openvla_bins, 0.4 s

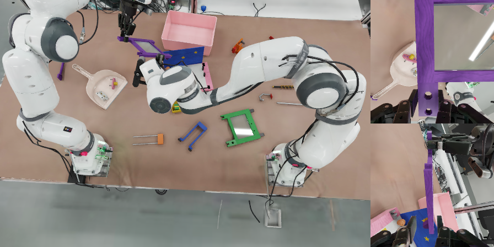R -127 -282 900, -13 -64 76, 32 -75 -58, 32. L -296 -416 960, -32 75 58, 59 64 -49, 30. Camera 1090, 1 -32 -95

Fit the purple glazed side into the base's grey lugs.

128 128 128 128 128 128 96 128 129 128 128 128 128 1
